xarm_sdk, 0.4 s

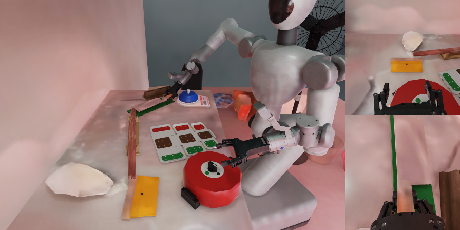R 424 -464 50, 71 5 -70, 38 -86 33, 29. L 464 320 212, 92 -26 -30, -26 -96 4, 70. Camera 762 745 646, -25 -82 -51, -95 30 -1
right.set_servo_cartesian([424.2, -463.5, 50.0, 154.7, -39.4, 40.6])
right.set_gripper_position(348)
left.set_servo_cartesian([464.3, 320.5, 211.7, 172.9, -72.6, -8.5])
left.set_gripper_position(850)

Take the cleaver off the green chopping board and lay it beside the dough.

right.set_servo_cartesian([416.1, -432.7, 96.3, 172.0, -46.0, 25.8])
right.set_gripper_position(0)
